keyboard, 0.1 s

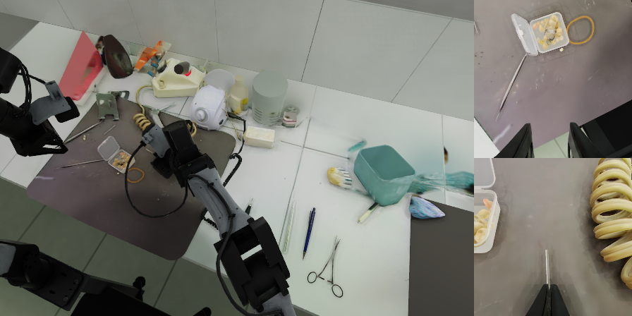R -231 702 400, -69 57 45, 55 -1 84, 2. L -394 527 324, 20 97 15, 64 -1 -77, 27. Camera 720, 0 88 48, 100 0 0

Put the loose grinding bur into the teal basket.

R> r13 s1 x2
